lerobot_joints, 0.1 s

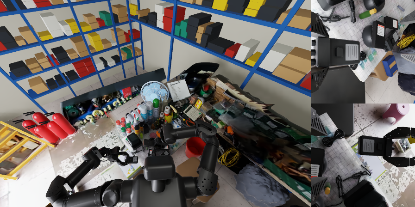R joints -99 -33 98 -124 -95 56 -2, 307 53 147, -1 41 -91, 100 1 -1, 79. L joints 57 80 35 -121 29 5 -59, 277 241 91, -2 -66 -75, -100 3 0, 56. Camera -104 25 1255, 66 -4 -75, -6 -100 0
{"right_j1.pos": -98.6, "right_j2.pos": -33.0, "right_j3.pos": 98.1, "right_j4.pos": -123.8, "right_j5.pos": -94.9, "right_j6.pos": 56.1, "right_j7.pos": -1.7, "right_grip.pos": 73, "left_j1.pos": 56.6, "left_j2.pos": 80.4, "left_j3.pos": 34.7, "left_j4.pos": -121.1, "left_j5.pos": 29.2, "left_j6.pos": 5.5, "left_j7.pos": -58.8, "left_grip.pos": 52}

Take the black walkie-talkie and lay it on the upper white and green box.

{"right_j1.pos": -98.1, "right_j2.pos": -39.6, "right_j3.pos": 100.9, "right_j4.pos": -127.1, "right_j5.pos": -79.7, "right_j6.pos": 53.2, "right_j7.pos": 13.0, "right_grip.pos": 74, "left_j1.pos": 59.4, "left_j2.pos": 72.4, "left_j3.pos": 35.0, "left_j4.pos": -121.6, "left_j5.pos": 25.3, "left_j6.pos": 5.8, "left_j7.pos": -57.8, "left_grip.pos": 14}
